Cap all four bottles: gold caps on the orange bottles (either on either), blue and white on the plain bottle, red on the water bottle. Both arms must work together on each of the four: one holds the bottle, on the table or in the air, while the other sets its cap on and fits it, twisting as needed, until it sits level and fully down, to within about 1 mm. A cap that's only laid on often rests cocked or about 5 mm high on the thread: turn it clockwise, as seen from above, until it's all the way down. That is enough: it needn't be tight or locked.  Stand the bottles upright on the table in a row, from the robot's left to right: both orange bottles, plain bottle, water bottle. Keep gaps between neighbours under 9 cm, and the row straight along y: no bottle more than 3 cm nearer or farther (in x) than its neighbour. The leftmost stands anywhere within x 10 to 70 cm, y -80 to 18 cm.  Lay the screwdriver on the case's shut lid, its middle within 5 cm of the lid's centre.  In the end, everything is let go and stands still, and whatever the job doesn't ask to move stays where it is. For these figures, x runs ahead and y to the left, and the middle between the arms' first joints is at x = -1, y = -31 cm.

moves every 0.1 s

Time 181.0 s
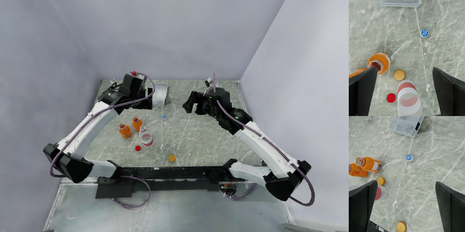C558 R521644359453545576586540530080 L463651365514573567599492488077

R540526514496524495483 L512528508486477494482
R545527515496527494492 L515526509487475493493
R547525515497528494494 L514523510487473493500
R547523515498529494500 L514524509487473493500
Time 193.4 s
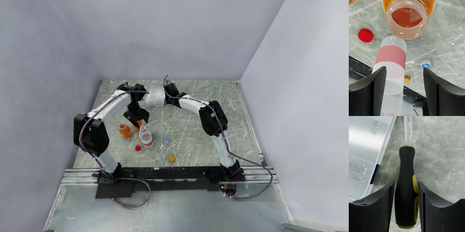C558 R494703415483564575597496526030 L455684349495600496561506579051

R431480512502470507490 L471500473506472501500
R431479509503471508490 L478508472506472500500
R433479508505473509490 L483513474507471499500
R443484504505478509490 L490517475507471499500
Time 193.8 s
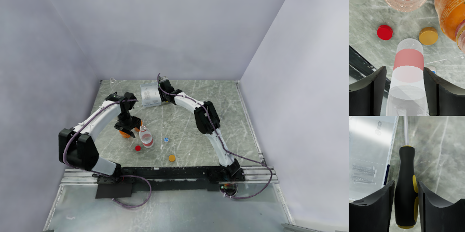C558 R482704419470564570591497541030 L447687337495600495537507593051

R453489501506482509490 L494520476507471498500
R464494499505486508490 L499521479506473497500
R469496499505488508490 L501521481505475497500
R470492500505489508514 L504519486505479496500
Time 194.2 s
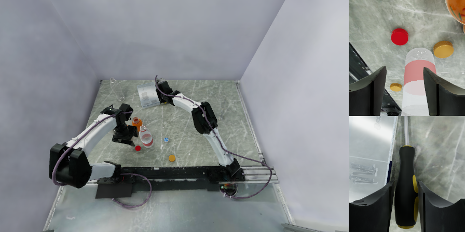C558 R479709419467565568589497546030 L445693328497600495512505599051

R472491499505489508500 L505519489505482497500
R472489498504489508522 L505518493505486497500
R474488498504490508511 L506518496505490497500
R475487497504491507508 L505517498505493497500
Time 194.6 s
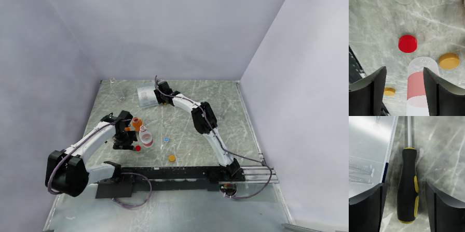C558 R478709419465564568588498547051 L445699324499600495498505600051

R477486497504491507500 L505517500504495498500
R480478493503492507500 L505515501504498498500
R484470490503492506500 L505514503504499499500
R485457487505491508500 L504512503504500499500
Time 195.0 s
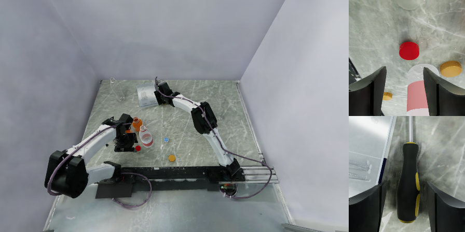C558 R479711418465566566588498548052 L445703323500600496494504600051

R484443487507490510500 L504510502503501499500
R483433489509490511500 L503509502503501499500
R479433496510491512500 L503507501
R477436496511490513520 L502507500
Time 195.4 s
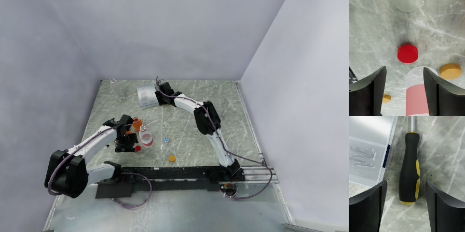C558 R481707414464567565587499550052 L445705323500600498493502600051

R477443494511489513520 L502506500
R478450490510488512514 L502506499
R477449492511488512500 L502506499
R475447494511489513500 L502506499
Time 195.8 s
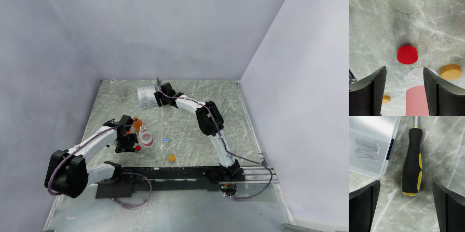C558 R481705411460565565585500552072 L445705323500600498493502600051

R475445495512489513500 L502506499
R476444495512489514500 L502506498500502500500
R477445495512489513500 L502505498
R477447498511490512500 L502505498
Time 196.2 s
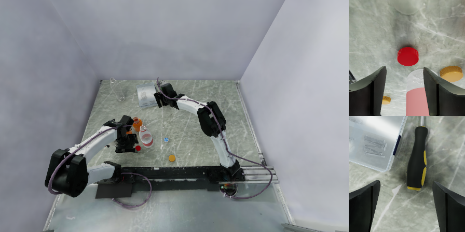C558 R481702408457563565584501555072 L445706323500600497493503600051

R477449501511491512500 L502504499
R477452501510492511500 L502503499
R478453501510492511500 L502503499
R479454500509492510500 L502503499
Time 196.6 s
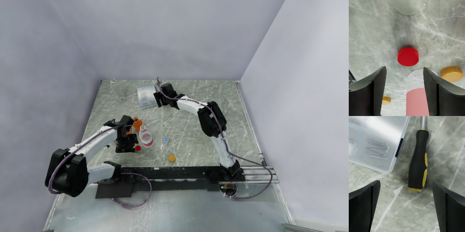C558 R480701409456562565583502555072 L445706323500600497493503600051

R479454500509492510500 L502503499
R479454500509492510500 L502503499
R479454500509492510500 L502503499
R479454500509492510500 L501502499
